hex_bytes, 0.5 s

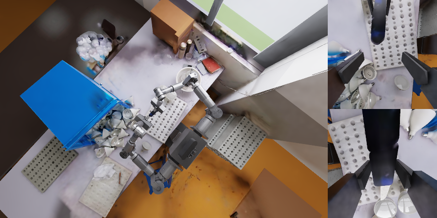R -79 1256 136, -20 96 -21, -72 0 69, 37. L -156 1174 33, 20 96 22, 76 0 -65, 62. Camera 1511, 0 99 11, 100 0 0

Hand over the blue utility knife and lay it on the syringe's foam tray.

9567988518297FE788FFF7FB7FC7F97FF8008003FF
